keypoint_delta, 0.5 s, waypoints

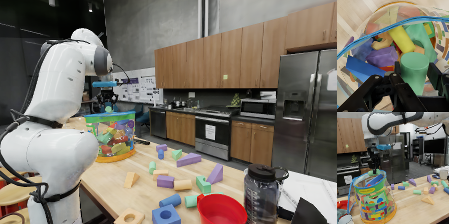R -398 125 1065, 0 100 0, -99 0 -13, 44. Camera 452, 0 15 99, 100 3 0

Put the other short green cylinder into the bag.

R540497466521500504478500498
